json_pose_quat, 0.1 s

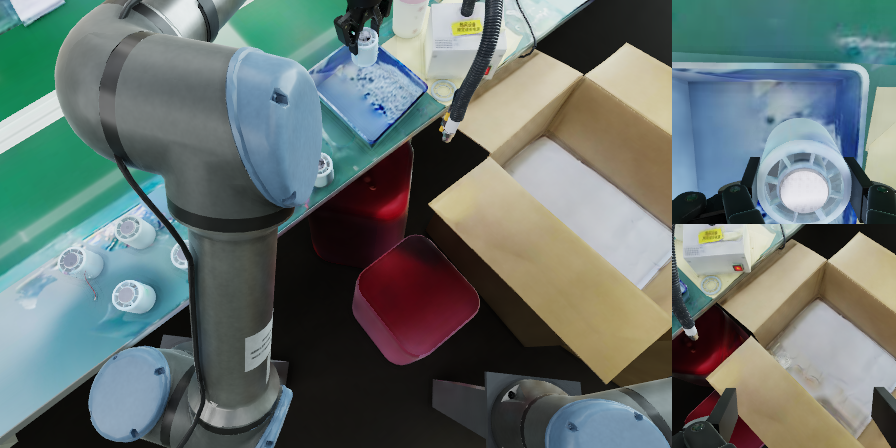R 379 -370 425, 48 -1 -88, 0 -100 1, 87. L 719 49 116, 0 0 -100, 74 -67 0, 57. Camera 69 2 763, 33 9 -94, 11 -99 -6
{"right": {"position": [0.379, -0.370, 0.425], "rotation": [0.005, 0.969, -0.001, 0.248], "gripper": 0.087}, "left": {"position": [0.719, 0.049, 0.116], "rotation": [0.001, 0.913, 0.408, 0.002], "gripper": 0.057}}

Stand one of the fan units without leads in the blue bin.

{"left": {"position": [0.719, 0.049, 0.113], "gripper": 0.016}}
